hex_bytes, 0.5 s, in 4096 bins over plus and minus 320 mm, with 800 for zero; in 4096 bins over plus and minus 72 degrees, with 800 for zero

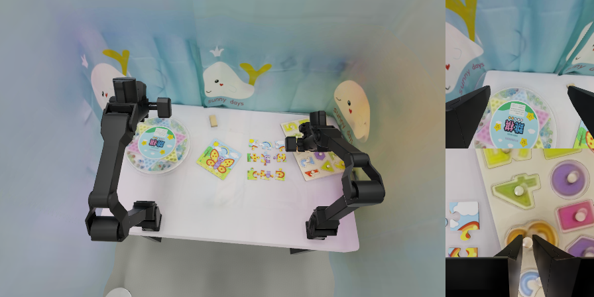R 356 911 476, 0 94 33, 100 0 1, 8. L -251 653 512, 1 62 78, 100 1 -2, 86. Camera 953, 1 89 46, 100 -1 0

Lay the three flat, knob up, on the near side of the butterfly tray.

8117E67E18048007F7FFF800800800800800800000
